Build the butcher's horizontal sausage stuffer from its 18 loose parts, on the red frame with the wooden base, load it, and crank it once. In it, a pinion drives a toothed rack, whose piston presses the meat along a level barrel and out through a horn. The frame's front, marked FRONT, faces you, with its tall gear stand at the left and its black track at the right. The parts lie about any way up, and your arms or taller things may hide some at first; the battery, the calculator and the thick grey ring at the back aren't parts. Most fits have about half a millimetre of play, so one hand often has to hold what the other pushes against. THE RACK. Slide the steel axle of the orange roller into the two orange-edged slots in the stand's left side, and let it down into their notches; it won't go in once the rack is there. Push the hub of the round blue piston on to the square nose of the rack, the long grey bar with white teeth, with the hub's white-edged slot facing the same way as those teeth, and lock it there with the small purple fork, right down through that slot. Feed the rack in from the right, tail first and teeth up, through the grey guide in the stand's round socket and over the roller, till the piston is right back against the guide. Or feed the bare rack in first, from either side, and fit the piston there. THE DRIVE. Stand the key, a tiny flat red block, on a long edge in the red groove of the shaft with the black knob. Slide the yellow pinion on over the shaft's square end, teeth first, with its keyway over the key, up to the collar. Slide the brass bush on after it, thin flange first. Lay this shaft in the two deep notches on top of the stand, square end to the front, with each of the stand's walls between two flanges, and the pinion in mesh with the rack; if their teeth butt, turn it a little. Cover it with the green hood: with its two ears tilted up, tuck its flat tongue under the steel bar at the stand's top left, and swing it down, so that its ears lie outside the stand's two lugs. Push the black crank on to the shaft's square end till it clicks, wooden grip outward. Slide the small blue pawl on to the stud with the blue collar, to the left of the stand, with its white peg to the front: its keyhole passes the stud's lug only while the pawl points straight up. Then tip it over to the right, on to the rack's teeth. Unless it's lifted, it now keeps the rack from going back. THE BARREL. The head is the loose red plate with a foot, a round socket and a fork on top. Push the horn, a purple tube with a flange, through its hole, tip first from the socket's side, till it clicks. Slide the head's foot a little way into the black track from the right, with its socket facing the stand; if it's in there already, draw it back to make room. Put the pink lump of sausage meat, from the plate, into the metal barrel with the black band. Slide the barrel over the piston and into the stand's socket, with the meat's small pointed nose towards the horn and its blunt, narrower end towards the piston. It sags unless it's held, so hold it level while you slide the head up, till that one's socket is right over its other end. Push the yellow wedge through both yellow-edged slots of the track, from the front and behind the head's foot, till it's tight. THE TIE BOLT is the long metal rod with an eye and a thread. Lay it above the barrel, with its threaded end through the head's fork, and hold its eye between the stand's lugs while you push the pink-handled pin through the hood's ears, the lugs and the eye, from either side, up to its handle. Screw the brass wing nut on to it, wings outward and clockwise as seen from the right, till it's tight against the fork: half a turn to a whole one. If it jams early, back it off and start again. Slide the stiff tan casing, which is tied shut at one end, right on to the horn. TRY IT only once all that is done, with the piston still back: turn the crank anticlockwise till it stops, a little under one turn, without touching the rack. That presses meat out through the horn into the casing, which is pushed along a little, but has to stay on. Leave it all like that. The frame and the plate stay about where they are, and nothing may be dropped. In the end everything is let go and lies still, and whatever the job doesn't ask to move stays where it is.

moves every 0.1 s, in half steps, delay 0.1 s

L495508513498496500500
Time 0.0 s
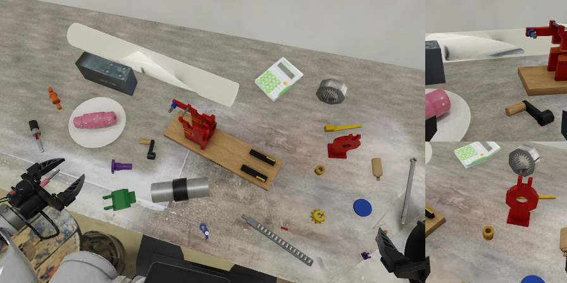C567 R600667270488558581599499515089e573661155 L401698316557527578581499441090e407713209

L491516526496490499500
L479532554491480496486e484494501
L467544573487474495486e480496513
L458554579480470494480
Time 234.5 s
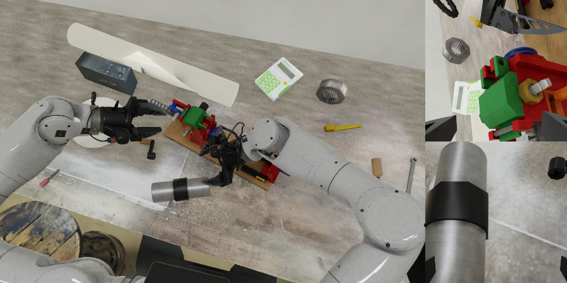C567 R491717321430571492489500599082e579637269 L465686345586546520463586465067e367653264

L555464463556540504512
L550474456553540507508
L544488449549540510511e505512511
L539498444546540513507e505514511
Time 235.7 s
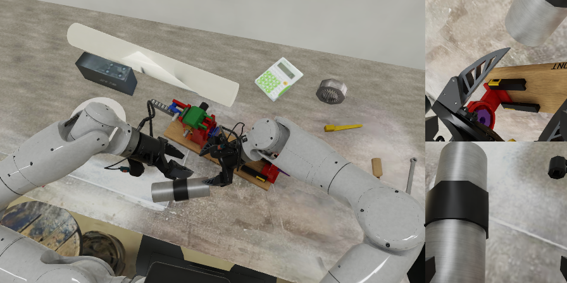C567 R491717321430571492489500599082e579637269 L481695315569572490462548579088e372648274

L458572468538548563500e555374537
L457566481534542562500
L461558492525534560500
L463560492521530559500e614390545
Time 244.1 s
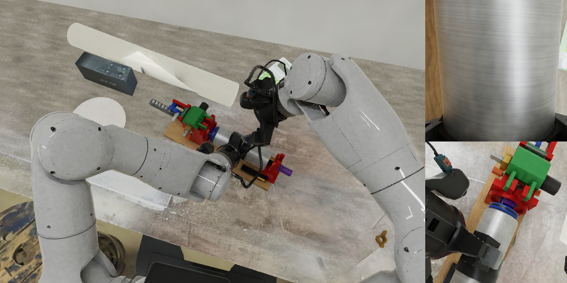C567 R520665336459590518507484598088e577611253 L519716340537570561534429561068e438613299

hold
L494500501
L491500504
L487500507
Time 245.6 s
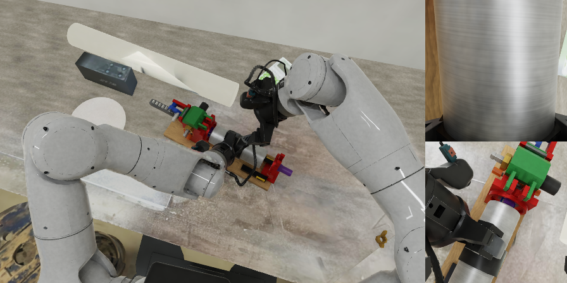C567 R520665336459590518507484598088e577611253 L515717341537570560535429561068e435613298

L482500512
L484498510500500502490
L489498506
L495498503
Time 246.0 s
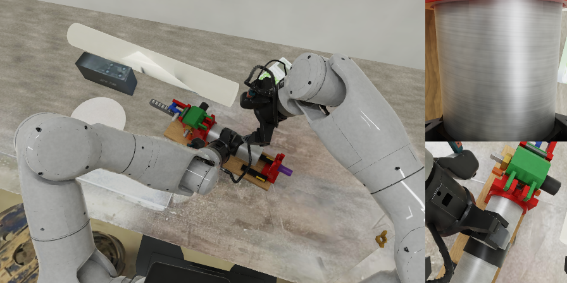C567 R520665336459590518507484598088e577611253 L512717343537571560535429561068e433612298

L497500503
L497500503
L497500503
L497500503
L497500503
L497500503
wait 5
R496498501502506510500
R492496502506510517500
R494498501510514535486
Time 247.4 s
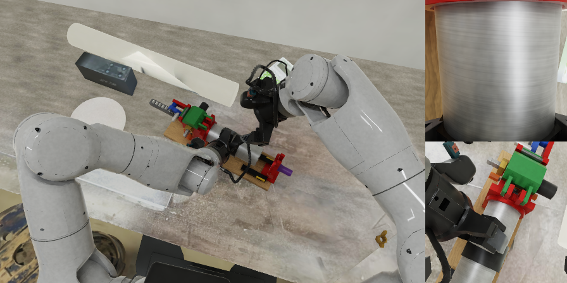C567 R519665336456587520511483598088e580613251 L512717343537571560535429561068e433612298

R492498502513518550486
R515506503513520561478
R527512502516520564485
R559528506514518564476
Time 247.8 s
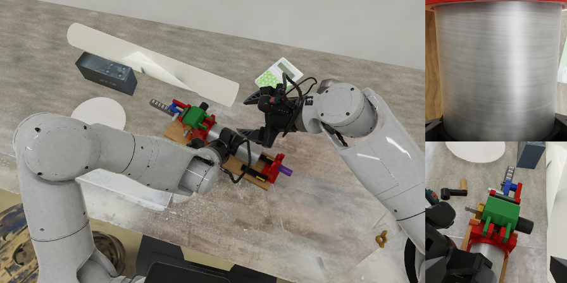C567 R519664338431563536530480593065e593625243 L512717343537571560535429561068e433612298

R575540504512514565482
R594558508506512556476
R600568507502508549484
R600574507498506539478
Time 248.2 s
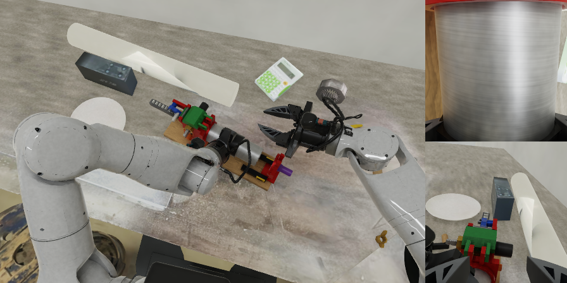C567 R531670339415529545543487589038e603642233 L512717343537571560535429561068e433612298

R597580503493504532485
R587586497489500527482
R579592495487498523489e491552535
R565600488479496517490e490554537
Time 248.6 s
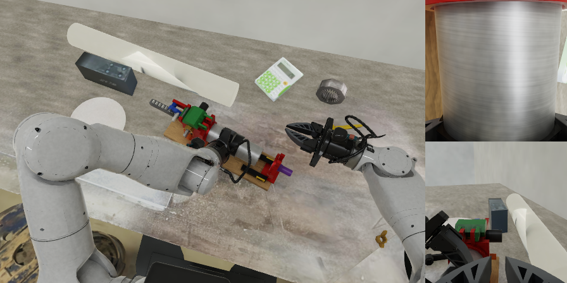C567 R551687338411505545545503589007e603653236 L512717343537571560535429561068e433612298

R555602482474494514500
R532604470469492507500
R515610464465490499500
R488602454462488494500
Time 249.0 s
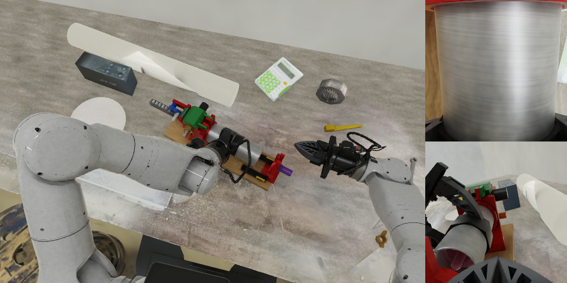C567 R560708333408506539539524589000e601662243 L512717343537571560535429561068e433612298

R470598447461486490500
R454576447467486489500
R447564452470488486500
R454534475482492492500
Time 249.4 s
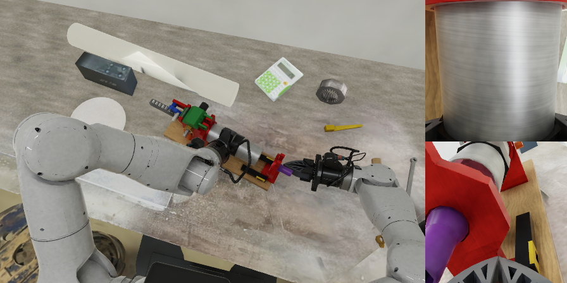C567 R554726323406522527534544583000e599664246 L512717343537571560535429561068e433612298

R464514496491496496500e500504500
R465504510e497508503
R463498516
R461498519
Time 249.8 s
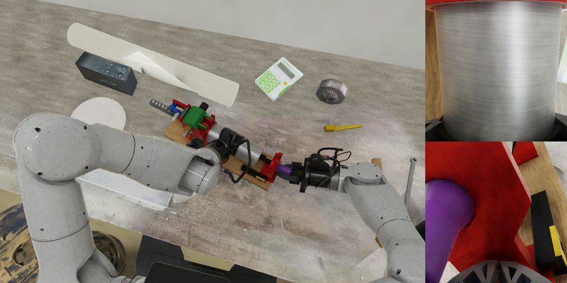C567 R547730322407527523534548581000e599664246 L512717343537571560535429561068e433612298

R461498519
R470498515
R475498509
R487500505
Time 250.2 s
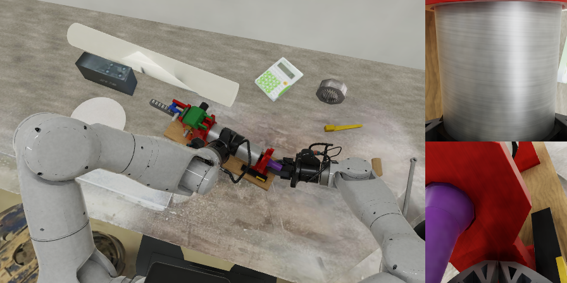C567 R541730326406527523534548581000e598664249 L512717343537571560535429561068e433612298

R494498501
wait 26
R497500503
R493500506
R487500507
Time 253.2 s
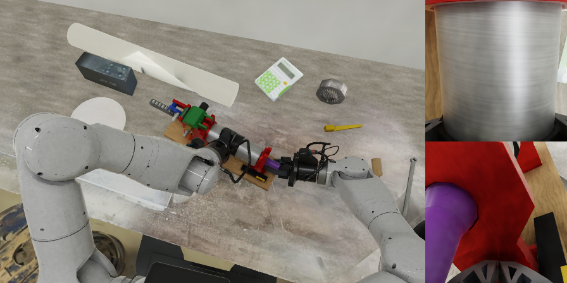C567 R539729326406527523533548581000e597664249 L512717343537571560535429561068e433612298

R485502507
R485500507
R483500508
R485500505
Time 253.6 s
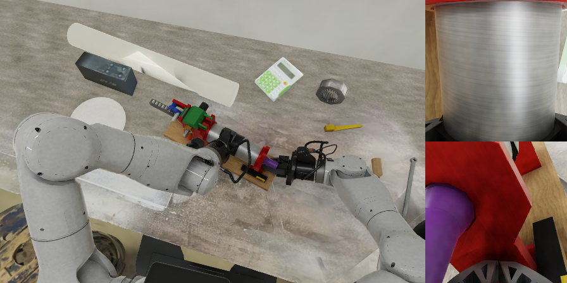C567 R538730328407527523534548581000e597664250 L512717343537571560535429561068e433612298

R488498503
R492500500
R492500500
R492500500
R492500500
R492500500
R492500500
R492500500
R492500500
R492500500
R492500500
R492500500
R492500500 L498498502500500500516
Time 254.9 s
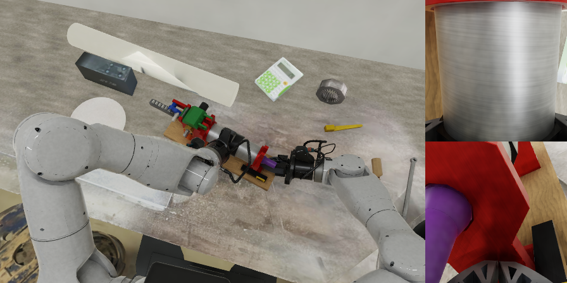C567 R537730328407527523534548581000e597664251 L512717343537571560535429561068e433612298

R492500500 L498498502500500500516
R492500500 L498500500500500500514
R492500500 L501506494
R492500500 L501506494
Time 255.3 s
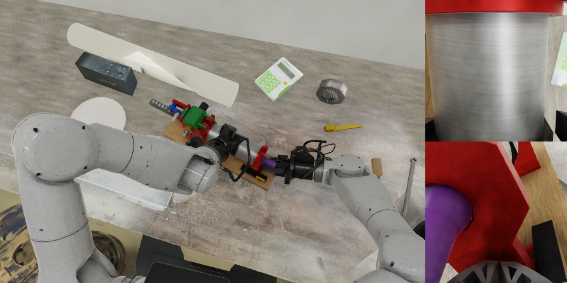C567 R537730328407527523534548581000e597664250 L512716344537570561535428560083e432611297

R492500500 L501506494
R492500500 L501506494
R507500492 L497498484
R521498483 L493490477
R534496478502492481514 L486474466
R538494477504484462508 L483462459
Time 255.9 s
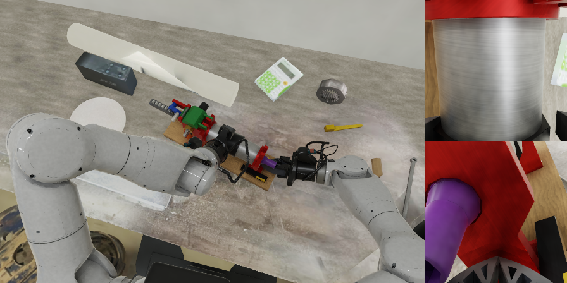C567 R540730326407529521534547582001e597663249 L510714342537570561535429561083e430610296

R542480495509476449512 L486468462
R550482503509472439507 L490476472
R558480524512474434514 L496492482
R565482533512474434510 L502500489
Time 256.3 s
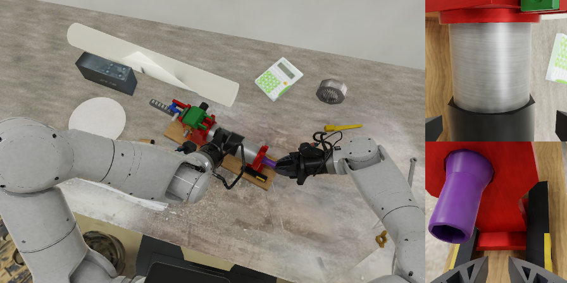C567 R548728324419558510534532588014e598652248 L507708337537570561535428560083e425606292

R576484547512474434514 L502506491
R586486557514474433510 L502506491
R593488568515476435511 L502506491
R594490574515476437507 L502504491
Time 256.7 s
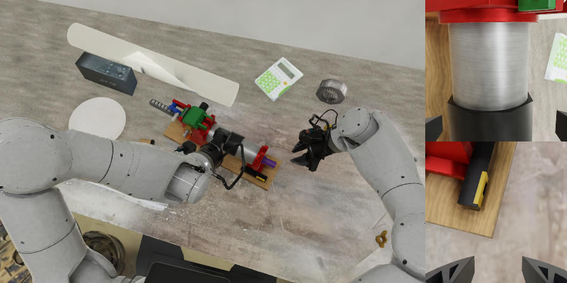C567 R564725333455589505526508596032e592640256 L507707337537570561535428560083e425605291

R595496580515476439500e453490549 L501504494
R594498582515478439500e453500549 L502504498
R583504580515480446500 L500502498
R576506576513480448500
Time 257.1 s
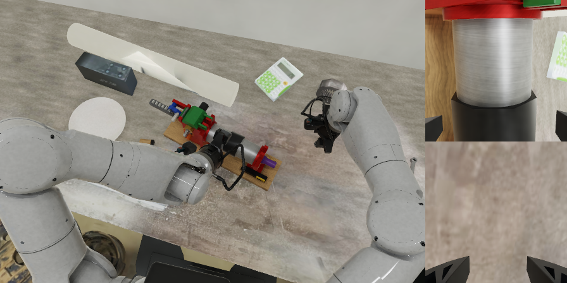C567 R587723351502599514506486599038e582637267 L507707336537570561535429561083e425605291

R559508553510486461500
R536508533507490474500
R520506516501496487500
R505506503
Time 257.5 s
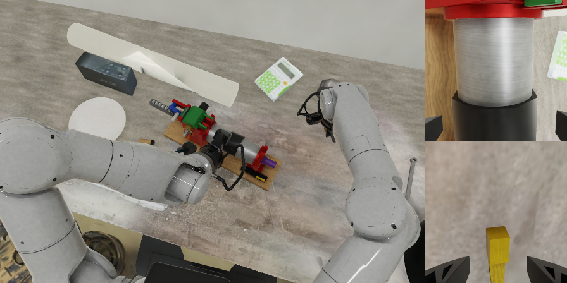C567 R597724361524595522493480598038e576639272 L507707336537570561535429561083e425605291

hold
R500504498
R500504498
R500504498
hold
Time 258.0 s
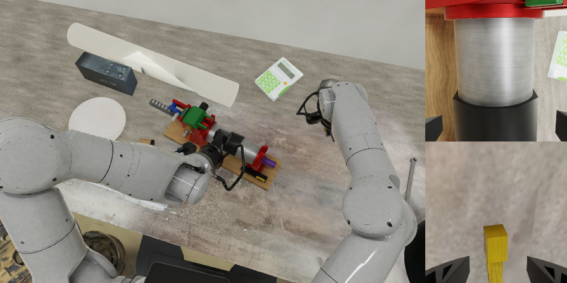C567 R598724362525594521493480598038e575639273 L507707336537570560535429561083e425605291

hold
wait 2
R507514503
R512528508
R517550513
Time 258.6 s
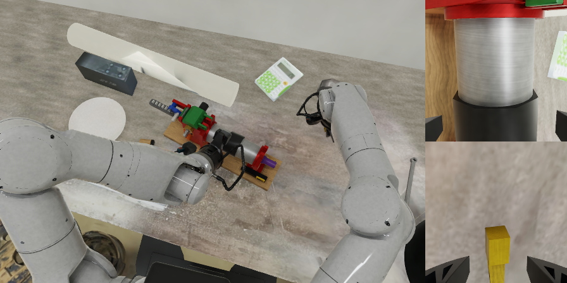C567 R598726362525595521493480598038e574641274 L507707336537570560535429561083e425605291

R520562518
R515556513
R511540512
R504518509502500500461
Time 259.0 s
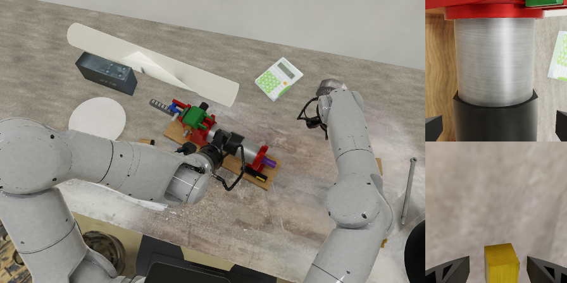C567 R602737364525595520493481598038e572650277 L507707336537570560535429561083e425605291

R501504504502500500461
R498498502502500500476
R500498502502500500480
R500498502502500500480
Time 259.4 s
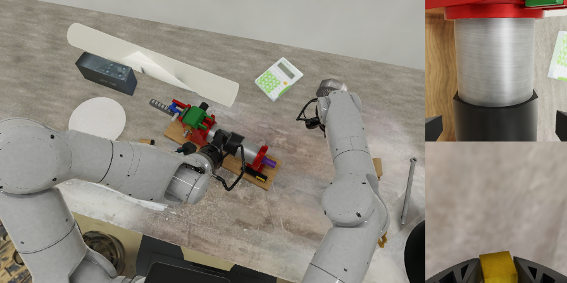C567 R602739365525594521492480598021e571652278 L507707336537570560535429561083e425605291

R502498502500500500480
hold
hold
hold
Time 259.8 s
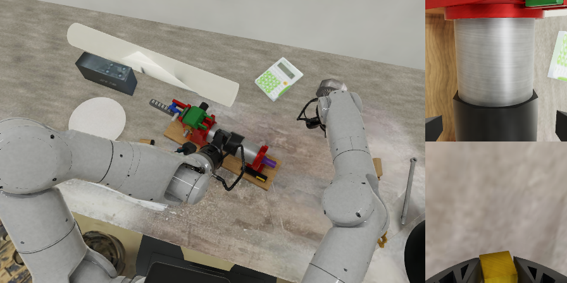C567 R602739365525594521492480598021e571652278 L507707336537570560535429561083e425605291

hold
L504498499491490496500
L505494497484482493500
L513484495475468489500
L515482493466458487500
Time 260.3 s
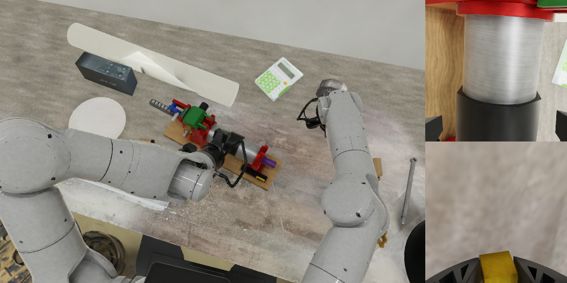C567 R602739365525594521492480598021e571652278 L507707335533575558526434570083e425606292

L517480494468456486500
L516482497471454488500
L516484497473454488500e531488493
L514484499475454487500e534482486
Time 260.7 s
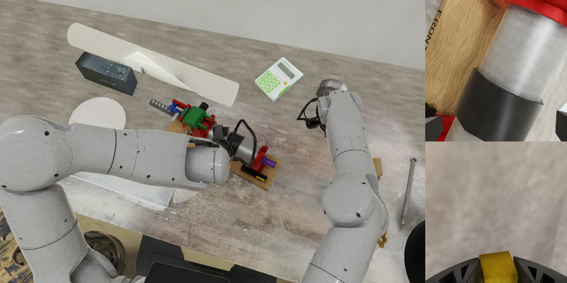C567 R602739365525594521492480598021e571652278 L509705334523584549498450587083e426607293

L509480504479452490500
L509482504481450490500
L509484502481450490500
L507486505481450490500
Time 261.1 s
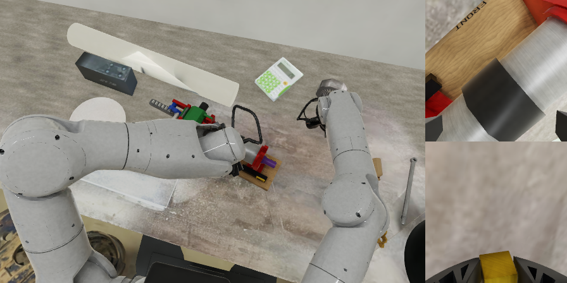C567 R602739365525594521492480598021e571652278 L511702332514591538458471586083e433604290

L506486507484448491500
L503486505484448491500
R500482500 L503486505486446491505
R500466500 L504486507486444491505e519502502
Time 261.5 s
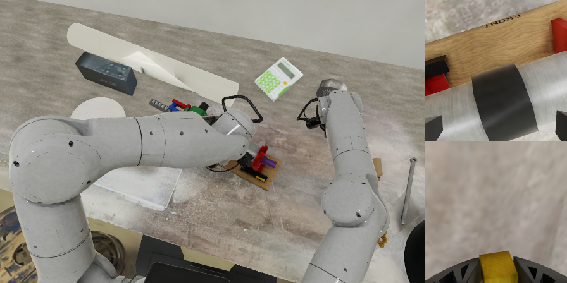C567 R602738365525594521492480598021e571652278 L511700332508596528426487566084e439601288

R492462481494500501490 L503488505484442491500e514510507
R483472459488498501490 L506492501481440490500
R464482430480492500490 L504494501482438492500
R449488407474488502490 L501492504484434491500
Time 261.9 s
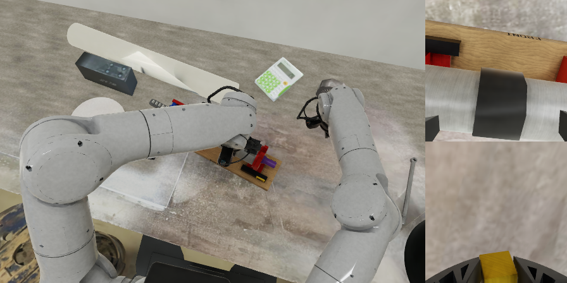C567 R599732359524596515491487599021e573644275 L512698332505598519404499528087e442602289

R436482403476486501490 L501494504484434491500e497522523
R432474406477484499490 L501494504482434492500e490528529
R427464411482482500490 L506496499477434489500
R426462416485480499490 L504494501479434490500
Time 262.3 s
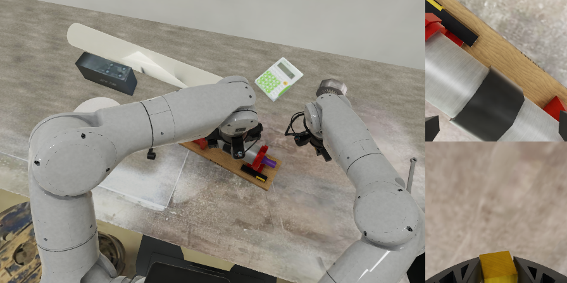C567 R588729342523597502482502598021e577634269 L512697333504599510401505484087e443605291

R425458418487480499490 L503494503479434490500
R423458421487478499490 L501494504479434490500
R420456425492476500490 L500494502478434493500e480526523
R417456428494476499490 L502494502476434493500e479528525
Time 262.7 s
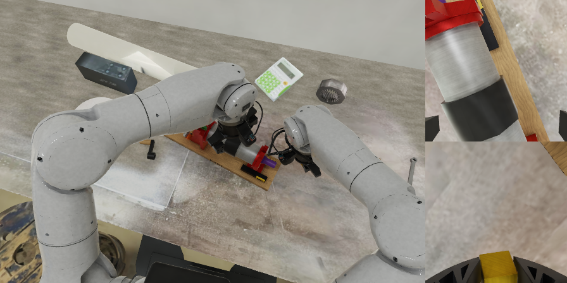C567 R570720324524597496466513593021e579621261 L512695333510599497426505433087e441608294

R414458427496474499490 L508496498471436490500
R413462429498472498490 L504494501472436492500
R409472430500468500490 L504494501472438492500
R407478430502466500490 L507494503470438492500
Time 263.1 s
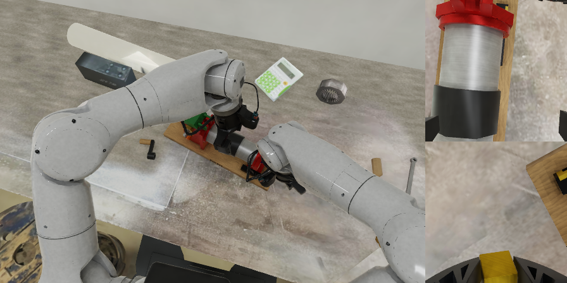C567 R552712309526597498449515585021e577613255 L513694333520597485466492406087e438613299

R405496431504464501490 L506492501466438493500
R404512433509462502490 L506492501465440491500e467530519
R415542437511462504490 L508492500463444492500e469530517
R422564443511460506490 L508492498461446492500
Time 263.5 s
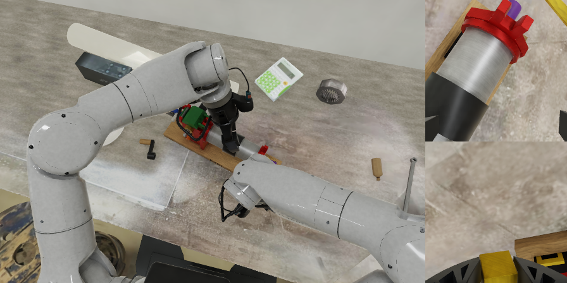C567 R535711297524597507432512572021e574609253 L514692333532592475504473404087e433617301

R442584451510466506490 L506494501470462494500
R459590460508472508490 L504496499479476496500
R479572468503482505490 L502498502490488500500e518476488
R491552475502488502490 L500496502
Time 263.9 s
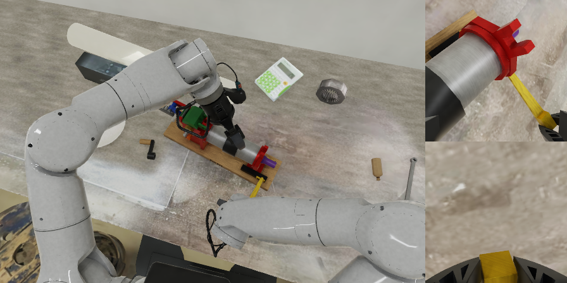C567 R522728289515597521415501553021e570613262 L515692333544583466530450419087e430620303

R496526491502494502490 L502496502
R500510492 L502496502
L502496500e505490495
L502496500e505490495
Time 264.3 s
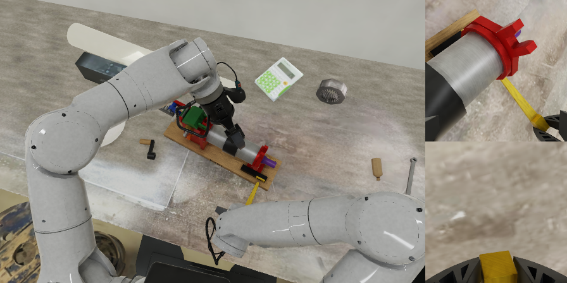C567 R521733287513596523413500550021e568616266 L515692333544583466531450419087e432618302

L502496500
L504496499
L504496499
hold
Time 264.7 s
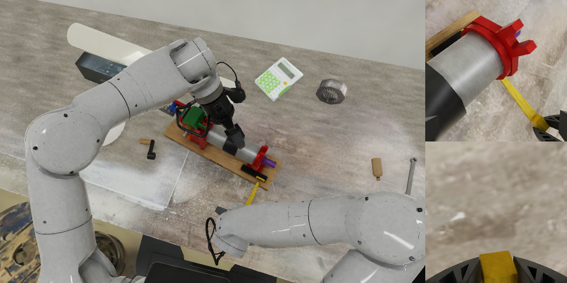C567 R521733287513596523413500550021e568616266 L515691333544583466531450419087e432617301

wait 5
R501500506498500502490
R503502512499502504490
R506502517
R507500515
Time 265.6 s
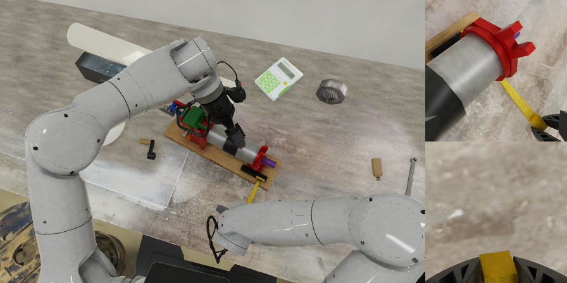C567 R521733288511597522414498550021e570616265 L516691333544583466531451419087e433617301

R507500515500500502490
R508498517
R510498516
R508498519502500502490
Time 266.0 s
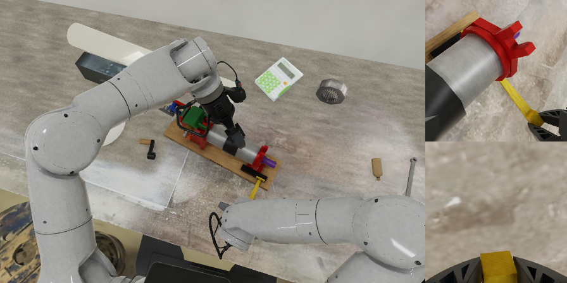C567 R522733290510597522414498550020e571617264 L516691333544583466531451419087e433617301

R505498513
R503498505
hold
hold
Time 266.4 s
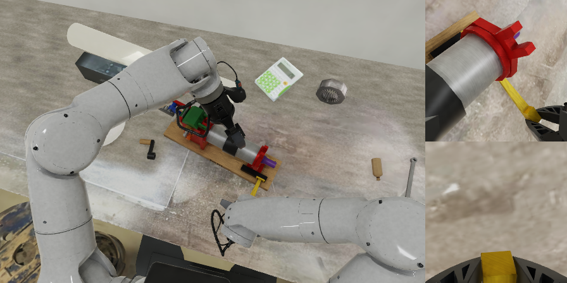C567 R523733292510597523414497550020e572617263 L516691333544583466531451419087e433617301

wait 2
R505500511
R511500520
R517500529502500502490
R517502533
R519502533
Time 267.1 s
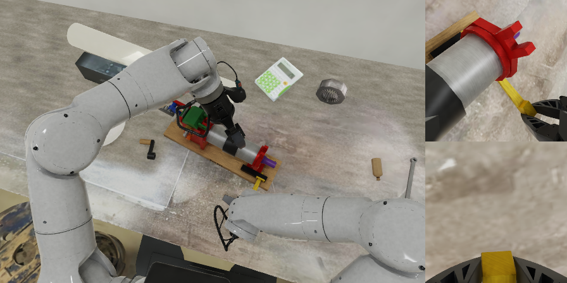C567 R525733296509597524413496549019e573617262 L516691333544583466531451419087e433617301

R519502533
R519500531502500502490
R517500531
R517500529
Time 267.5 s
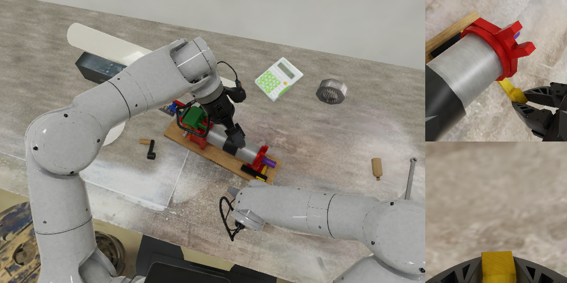C567 R529734302508597525413495549019e575617261 L516691333544583466531451419087e433617301

R517500531
R514502528
R513502524
R511502520
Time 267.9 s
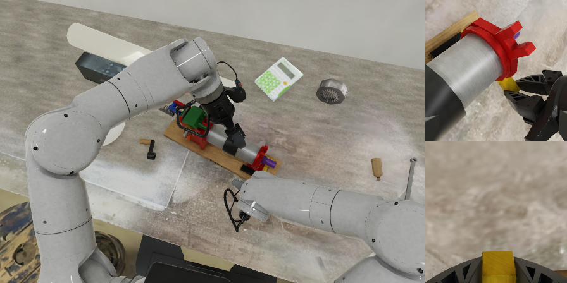C567 R532734308508596525413495549019e576617261 L516691333544583466531451419087e433617301

R511502520
R510502518
R510500518
R506500511
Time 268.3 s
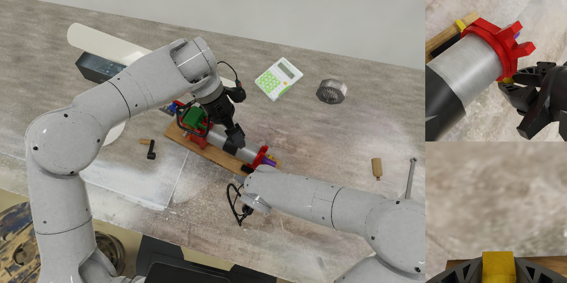C567 R534734311508597525413495549019e576618261 L516691333544583466531451419087e433617301

R506500507
R503500505
R503500505
R503500505
R503500505
R503500505
R503500503
R503500503
R503500503
R503500503
R503500503
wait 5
R504500507
R506500511
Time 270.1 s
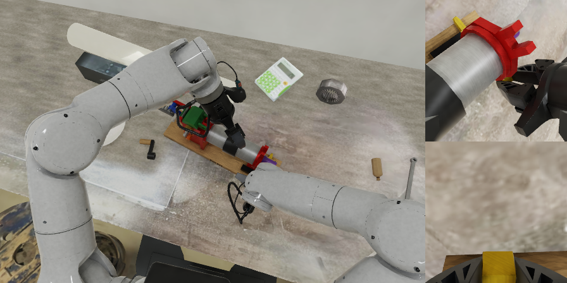C567 R534734312508597525413494549019e576618261 L516691333544583466531451419087e433617301

R506500511
R506500509
R506500509
R506500509
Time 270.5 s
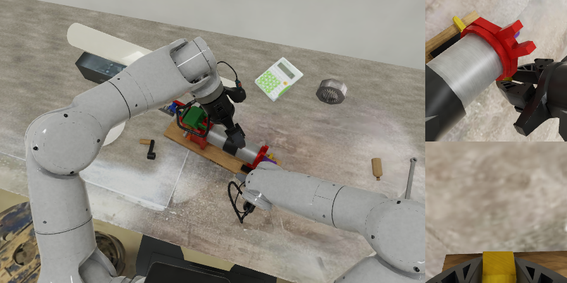C567 R534734312507597524413495549019e576618261 L516691333544583466531451419087e433617301

R506500509
R506500509
R506500509
R506500509
R506500509
R506500509
R506500509
R506500509
R506500509
R503500503
R500500500500500500490
R500500500500500500517
R502500502500500500517
R500500500500500500514
R497502497
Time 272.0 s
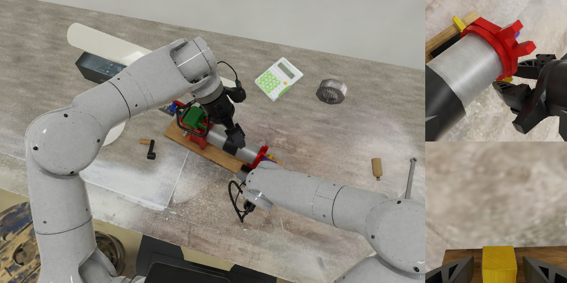C567 R535734313508597525413495549033e576618261 L516691333544583466531451419087e433617301

R497502495
R497502495
R497502495
R496486491
R495470487
R505456485
